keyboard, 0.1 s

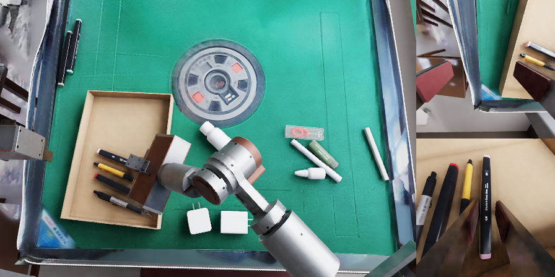R -186 744 118, -59 77 24, 38 0 93, 22. L -395 653 125, -1 100 0, 100 1 -3, 84. Camera 763, -2 97 24, 100 2 0

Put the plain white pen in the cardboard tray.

R> r1 x1
